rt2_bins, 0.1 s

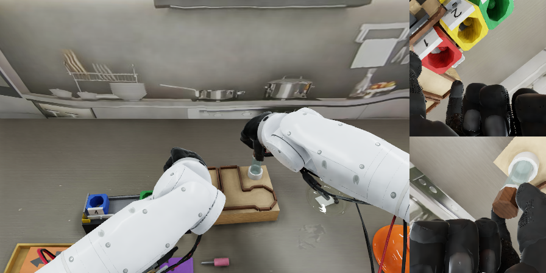R 610 -142 135, -4 0 -100, -99 -10 4, 20, tips -18 -132 176, -19 -170 174, -13 -137 112, 2 -131 102, 13 -132 90. L 510 30 107, 1 0 -100, 99 10 1, 56, tips -14 120 186, -14 191 185, 2 139 117, 13 138 107, 27 128 86. Camera 73 -8 682, 73 0 -68, 1 -100 1

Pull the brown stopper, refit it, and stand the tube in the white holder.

0 128 128 128 128 129 128 255 128 128 128 128 128 128 128 128 128 128 128 128 128 128 128 128 128 128 128 128 128 93 128 128 128 128 128 128 128 128 128 128 128 128 128 128 128
